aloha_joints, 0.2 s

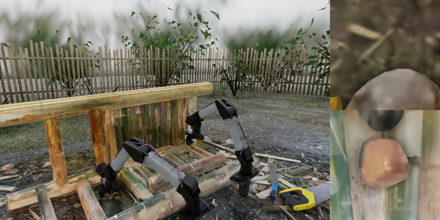R joints -3 119 87 -49 1 2, 426 -257 200, 17 -3 -99, -9 -100 1, 79. L joints 19 158 108 -16 10 23, 539 391 13, 43 -4 -90, -9 -100 0, 68. Camera -466 773 781, 75 -62 -22, -64 -77 0
[0.340, 2.754, 1.880, -0.288, 0.174, 0.395, 0.72, -0.055, 2.071, 1.525, -0.855, 0.018, 0.034, 0.84]

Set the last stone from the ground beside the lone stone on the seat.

[0.339, 2.638, 1.869, -0.432, 0.175, 0.394, 0.67, -0.055, 2.071, 1.525, -0.855, 0.018, 0.034, 0.84]
